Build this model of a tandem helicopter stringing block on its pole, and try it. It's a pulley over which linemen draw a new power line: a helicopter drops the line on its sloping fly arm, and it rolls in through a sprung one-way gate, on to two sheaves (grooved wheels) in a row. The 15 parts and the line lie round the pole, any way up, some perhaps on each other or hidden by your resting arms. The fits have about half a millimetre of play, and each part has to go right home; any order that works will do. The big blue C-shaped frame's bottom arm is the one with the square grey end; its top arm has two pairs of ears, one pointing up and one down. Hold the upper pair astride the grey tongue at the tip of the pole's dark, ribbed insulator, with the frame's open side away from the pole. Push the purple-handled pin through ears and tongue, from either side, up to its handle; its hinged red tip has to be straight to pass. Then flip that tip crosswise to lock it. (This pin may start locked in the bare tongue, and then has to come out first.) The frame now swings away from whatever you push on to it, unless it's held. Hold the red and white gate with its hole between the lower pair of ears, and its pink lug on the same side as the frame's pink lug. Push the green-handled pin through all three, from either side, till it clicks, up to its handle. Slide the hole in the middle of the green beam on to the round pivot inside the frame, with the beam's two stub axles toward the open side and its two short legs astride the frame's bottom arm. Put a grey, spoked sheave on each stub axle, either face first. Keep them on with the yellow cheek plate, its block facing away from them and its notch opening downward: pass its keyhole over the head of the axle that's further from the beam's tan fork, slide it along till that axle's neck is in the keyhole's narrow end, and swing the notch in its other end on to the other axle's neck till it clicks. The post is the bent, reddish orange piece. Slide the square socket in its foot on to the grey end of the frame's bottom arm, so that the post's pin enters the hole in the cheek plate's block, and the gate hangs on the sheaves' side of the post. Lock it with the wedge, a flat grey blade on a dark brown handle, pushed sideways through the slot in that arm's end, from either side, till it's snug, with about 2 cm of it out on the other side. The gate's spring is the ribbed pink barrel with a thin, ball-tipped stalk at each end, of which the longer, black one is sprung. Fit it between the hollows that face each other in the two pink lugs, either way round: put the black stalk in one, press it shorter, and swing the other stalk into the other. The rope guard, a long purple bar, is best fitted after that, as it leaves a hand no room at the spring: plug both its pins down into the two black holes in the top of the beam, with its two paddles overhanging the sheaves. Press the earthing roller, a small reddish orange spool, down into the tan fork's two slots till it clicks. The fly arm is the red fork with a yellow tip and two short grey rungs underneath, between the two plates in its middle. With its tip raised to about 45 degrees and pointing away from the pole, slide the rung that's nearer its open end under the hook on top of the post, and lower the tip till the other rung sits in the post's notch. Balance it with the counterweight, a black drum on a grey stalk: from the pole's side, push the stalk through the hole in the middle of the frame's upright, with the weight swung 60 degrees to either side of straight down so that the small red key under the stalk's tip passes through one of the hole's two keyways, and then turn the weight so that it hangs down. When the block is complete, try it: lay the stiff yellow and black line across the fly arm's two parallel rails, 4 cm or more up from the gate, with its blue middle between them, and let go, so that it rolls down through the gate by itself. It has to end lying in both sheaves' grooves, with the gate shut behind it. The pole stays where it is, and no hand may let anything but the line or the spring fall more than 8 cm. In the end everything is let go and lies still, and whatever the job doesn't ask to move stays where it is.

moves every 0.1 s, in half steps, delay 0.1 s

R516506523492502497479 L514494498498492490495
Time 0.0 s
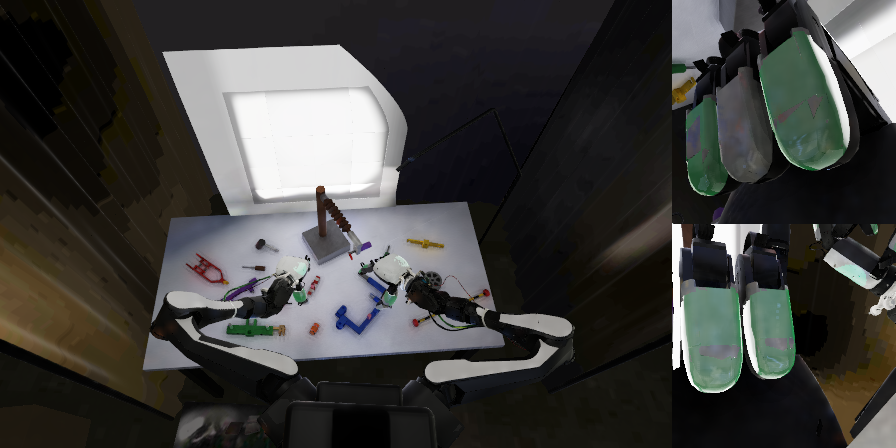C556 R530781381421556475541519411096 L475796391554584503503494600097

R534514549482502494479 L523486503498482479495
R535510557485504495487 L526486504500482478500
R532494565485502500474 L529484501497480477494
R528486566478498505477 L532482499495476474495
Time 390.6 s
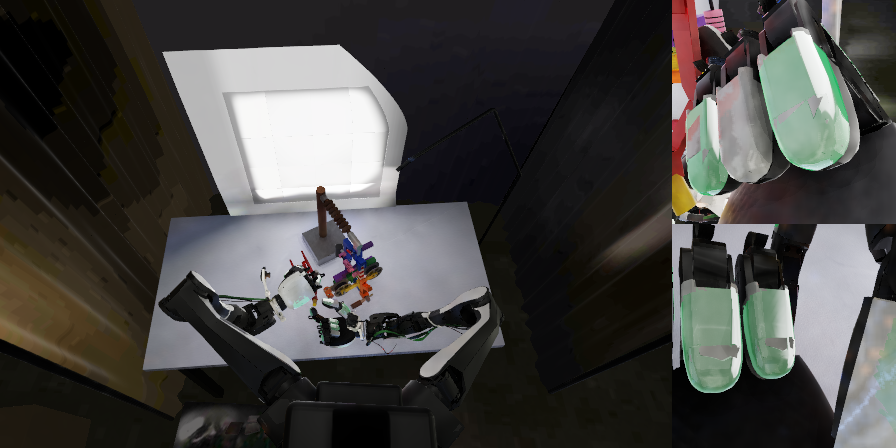C556 R488780366445471579576443532029 L477777387536577552578444529055

R489492511
R489494511
R489494511
R489494511
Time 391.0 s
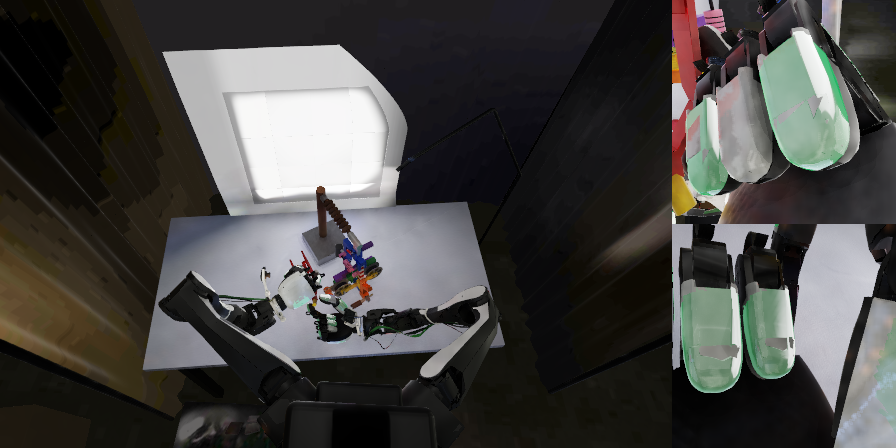C556 R486779369445471578576443532029 L477777387536577552578444529055

R489492511
R489492511
R494496507503498501491
R496498502503498501491
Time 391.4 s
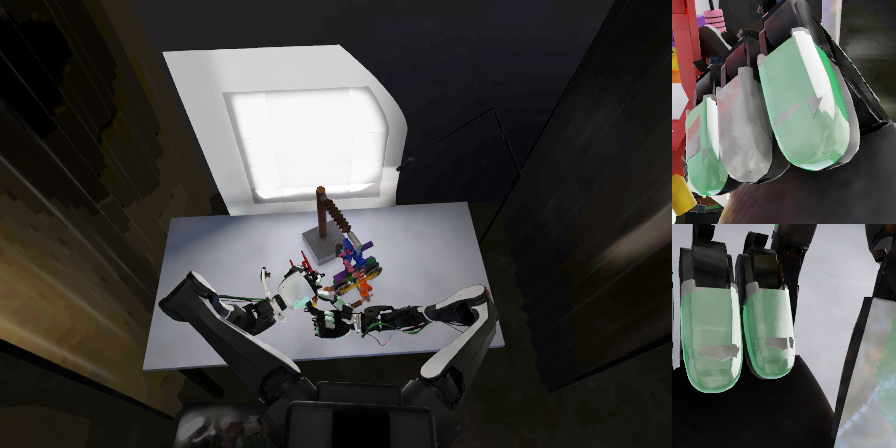C556 R484778371445471578576443532029 L477777387536577552578444529055

R500500500500500500495
hold
hold
hold
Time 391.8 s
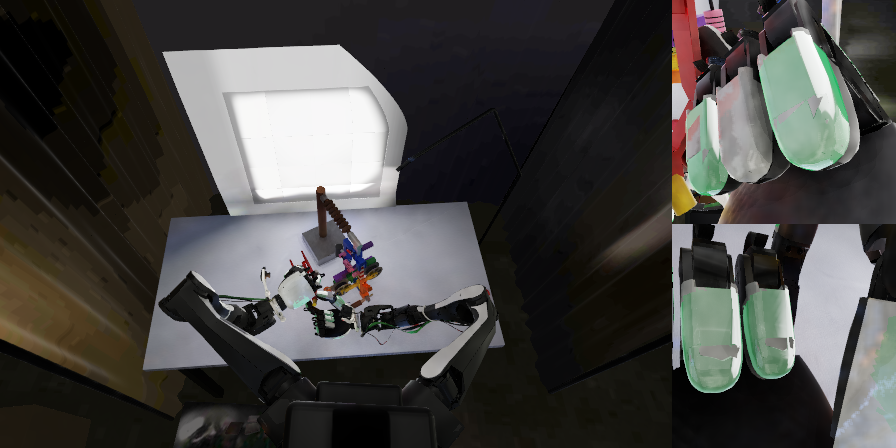C556 R484778371445470578576443532025 L477777387536577552578444529055

hold
R500498500500500500492
R500498500500500500492
R499498498500500500495
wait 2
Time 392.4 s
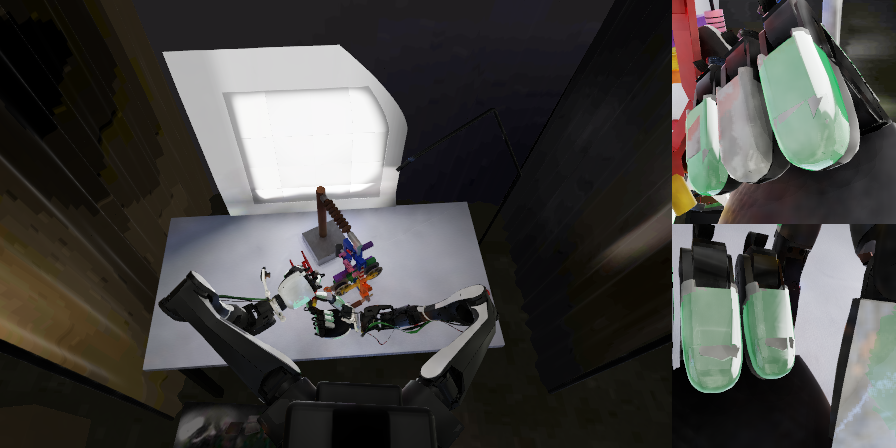C556 R484778371445470578576443532018 L477777387536577552578444529055

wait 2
R500500500500500500490
R500500500500500500490
R500502500500500500495
hold
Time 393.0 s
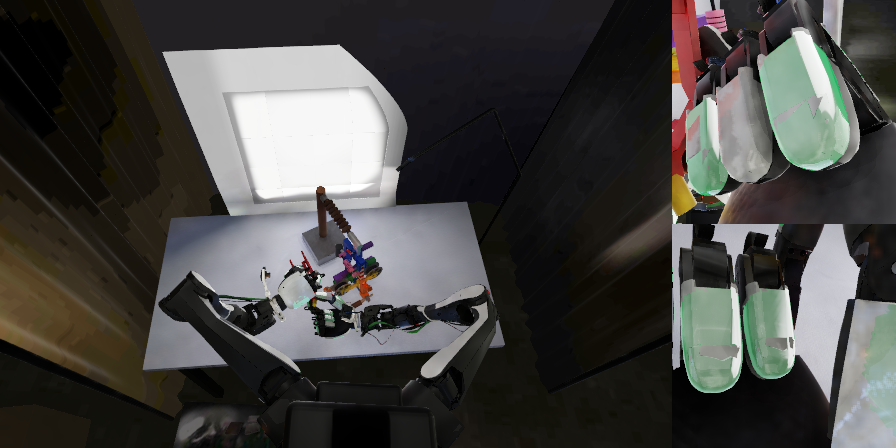C556 R484778371445470578576443532013 L477777387536577552578444529055

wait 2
R498500501500500500491
R497500499500500500491
R499500498500498500491
hold
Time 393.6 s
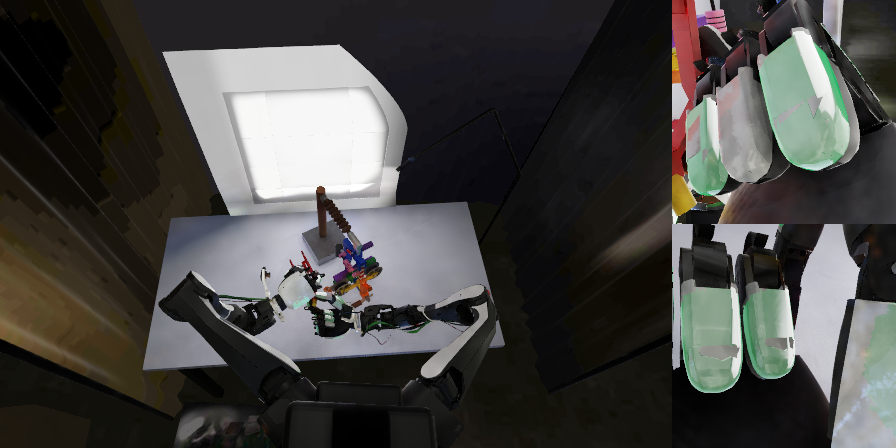C556 R484778371445470578576443532013 L477777387536577552578444529055

hold
hold
hold
hold
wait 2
